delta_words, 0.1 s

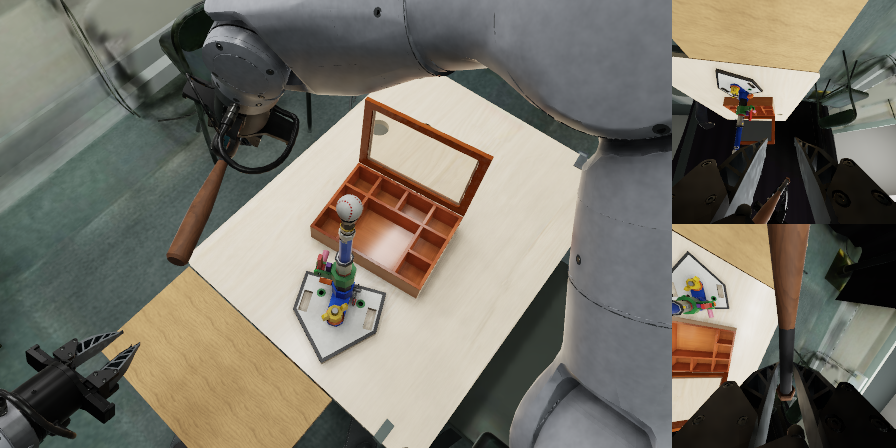R -142 518 416, -31 91 26, -90 -37 24, 14. L -297 656 169, 47 50 73, -84 1 54, 31. Camera 902, 0 88 47, 100 0 0

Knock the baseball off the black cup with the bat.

R left 2 down 2 away 2 cw 1 close 14 L right 0 open 1
